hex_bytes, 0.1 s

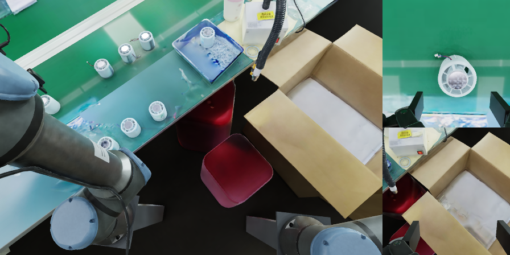R 403 338 269, 6 88 48, 99 -1 -11, 87. L -594 661 364, 0 100 0, 79 0 62, 78. Camera 763, -5 94 34, 100 6 0

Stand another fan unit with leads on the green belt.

8008008008008008000057867987F08008008001E0
